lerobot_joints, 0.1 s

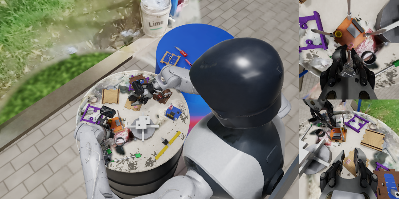R joints -52 -67 57 -79 -53 -43 34, 514 -18 66, 34 83 -45, 93 -38 0, 28. L joints 38 -51 -39 -81 36 -41 -57, 486 161 27, 18 -47 -86, -94 -35 0, 11. Camera -13 398 1192, 36 -37 -86, -72 -70 0
{"right_j1.pos": -51.6, "right_j2.pos": -66.8, "right_j3.pos": 57.2, "right_j4.pos": -79.4, "right_j5.pos": -52.5, "right_j6.pos": -42.8, "right_j7.pos": 34.2, "right_grip.pos": 24, "left_j1.pos": 37.8, "left_j2.pos": -51.2, "left_j3.pos": -39.3, "left_j4.pos": -80.8, "left_j5.pos": 35.7, "left_j6.pos": -41.0, "left_j7.pos": -56.9, "left_grip.pos": 9}

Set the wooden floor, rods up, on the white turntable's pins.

{"right_j1.pos": -51.6, "right_j2.pos": -66.8, "right_j3.pos": 57.2, "right_j4.pos": -79.4, "right_j5.pos": -52.5, "right_j6.pos": -42.8, "right_j7.pos": 34.2, "right_grip.pos": 24, "left_j1.pos": 36.6, "left_j2.pos": -50.2, "left_j3.pos": -39.8, "left_j4.pos": -82.8, "left_j5.pos": 33.1, "left_j6.pos": -40.4, "left_j7.pos": -59.3, "left_grip.pos": 0}
